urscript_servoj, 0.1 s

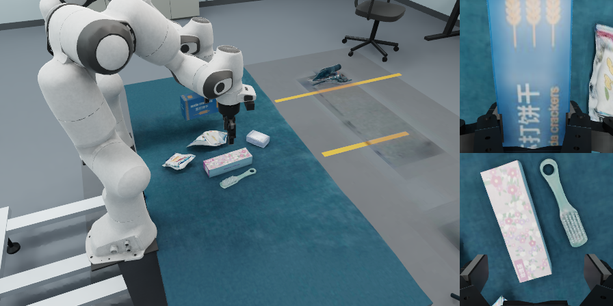R joints 23 -10 1 -147 0 137 -10, 398 -73 182, 1 0 -100, -20 -98 0, 80. L joints 20 -14 -23 -153 -9 140 -46, 403 239 163, 0 0 -100, 10 -99 0, 41. Camera 49 -974 934, 28 70 -66, 93 -36 1
servoj([0.4006, -0.1832, 0.0182, -2.5732, 0.0035, 2.3939, -0.1679]) # right
rq_move(15) # right
servoj([0.3553, -0.2486, -0.4002, -2.6777, -0.1528, 2.4370, -0.7997]) # left
rq_move(133) # left

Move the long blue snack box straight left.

servoj([0.4279, -0.1104, 0.0178, -2.5353, 0.0030, 2.4287, -0.3175]) # right
servoj([0.4179, -0.1464, -0.3521, -2.6928, -0.0897, 2.5508, -0.7358]) # left
rq_move(253) # left
